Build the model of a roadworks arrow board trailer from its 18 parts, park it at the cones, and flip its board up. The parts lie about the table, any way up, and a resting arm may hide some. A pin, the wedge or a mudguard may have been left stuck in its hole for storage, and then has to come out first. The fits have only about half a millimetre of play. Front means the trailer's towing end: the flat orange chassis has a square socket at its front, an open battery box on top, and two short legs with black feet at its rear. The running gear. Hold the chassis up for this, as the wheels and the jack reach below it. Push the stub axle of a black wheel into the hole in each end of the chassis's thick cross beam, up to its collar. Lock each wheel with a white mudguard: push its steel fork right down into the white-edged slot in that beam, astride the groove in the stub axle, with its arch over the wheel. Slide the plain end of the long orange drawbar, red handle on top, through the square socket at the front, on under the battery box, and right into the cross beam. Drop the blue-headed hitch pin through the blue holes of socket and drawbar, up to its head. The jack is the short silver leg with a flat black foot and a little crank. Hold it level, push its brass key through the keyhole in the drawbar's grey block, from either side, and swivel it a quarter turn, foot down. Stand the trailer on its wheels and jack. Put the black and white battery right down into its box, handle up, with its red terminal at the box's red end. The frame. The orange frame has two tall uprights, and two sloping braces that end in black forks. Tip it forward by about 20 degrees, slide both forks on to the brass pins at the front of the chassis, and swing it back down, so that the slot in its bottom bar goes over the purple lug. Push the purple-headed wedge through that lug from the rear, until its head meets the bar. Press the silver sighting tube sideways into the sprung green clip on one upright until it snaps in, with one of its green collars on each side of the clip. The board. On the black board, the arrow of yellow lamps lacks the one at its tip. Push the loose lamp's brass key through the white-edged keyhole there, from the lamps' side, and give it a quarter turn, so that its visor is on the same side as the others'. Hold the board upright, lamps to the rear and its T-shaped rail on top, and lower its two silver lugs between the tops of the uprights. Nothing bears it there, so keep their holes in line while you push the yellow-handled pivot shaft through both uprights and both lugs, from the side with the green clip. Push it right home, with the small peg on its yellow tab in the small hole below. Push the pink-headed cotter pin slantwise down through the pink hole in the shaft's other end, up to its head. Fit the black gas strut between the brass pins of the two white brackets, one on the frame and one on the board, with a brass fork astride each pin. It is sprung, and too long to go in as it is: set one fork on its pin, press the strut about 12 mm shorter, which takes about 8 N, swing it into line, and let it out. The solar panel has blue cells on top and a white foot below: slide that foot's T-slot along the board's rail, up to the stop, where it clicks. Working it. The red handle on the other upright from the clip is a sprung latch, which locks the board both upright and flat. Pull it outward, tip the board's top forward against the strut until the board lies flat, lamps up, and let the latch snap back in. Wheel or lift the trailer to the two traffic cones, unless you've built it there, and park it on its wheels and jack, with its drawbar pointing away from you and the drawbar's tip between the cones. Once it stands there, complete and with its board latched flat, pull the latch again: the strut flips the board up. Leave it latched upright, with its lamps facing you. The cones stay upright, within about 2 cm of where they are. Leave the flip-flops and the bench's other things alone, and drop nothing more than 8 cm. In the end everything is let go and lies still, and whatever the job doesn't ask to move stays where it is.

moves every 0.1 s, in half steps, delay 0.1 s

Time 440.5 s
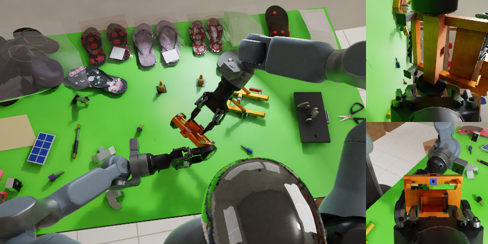C564 R509761373447571455435500576054e601655355 L521771359598499519499400500067e401718288

hold
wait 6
L492500499
L484500497
L464502495
L452502493e483472495
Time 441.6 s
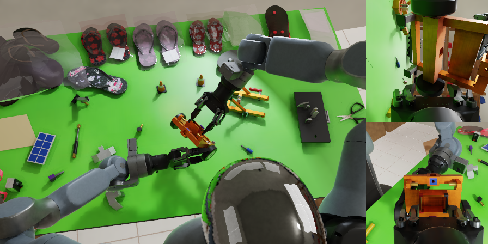C564 R509761373447571454435500576054e601655355 L519771358598498518498400500066e400716287

L447504492e482470497
L449504492
L440508483508500512467
L434510473515500519467
L442504475513500519478
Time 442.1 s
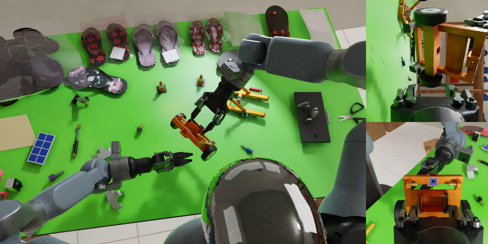C564 R509761373447571454435500576054e601655355 L503772354598505519506400494039e394708282

L449502470511502516494
L443502469513502517500e476454467
L437504468513502517500e476454463
L463502479506502509500
L463500481506500509500
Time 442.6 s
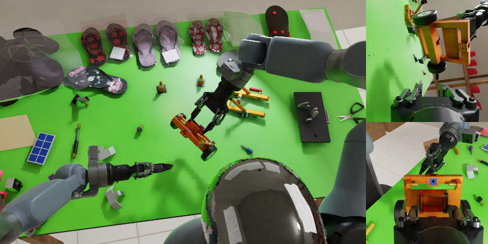C564 R509761373447571454435500576054e601655355 L489773348597517518520403484034e388698273

L449502470512502514500
L433504469513500517500
L463502481507500507500
L463500481507500507500
L446504472510502514500
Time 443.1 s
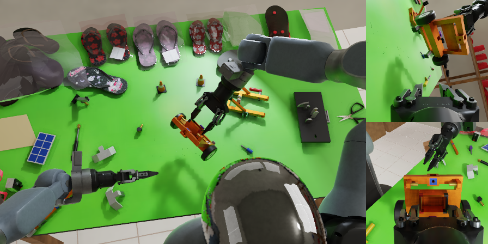C564 R509761373447571454435500576054e601655355 L478774341595525518529408475034e385692264

L431504469511500516500
L463500481507500507500
L465502481507500507500
L448504472510502514500
L431506469511500516500
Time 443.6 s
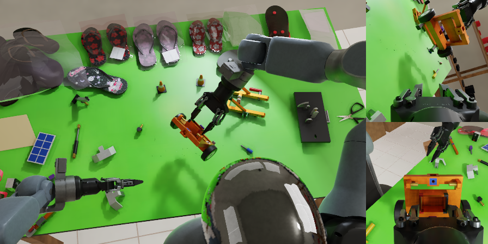C564 R509761373447571454435500576054e601655355 L463775335591535520540415467034e384686255

L463502483507500507500
L463502481506500509500
L446504472510500514500
L433504469512498514500
L463502483507500507500
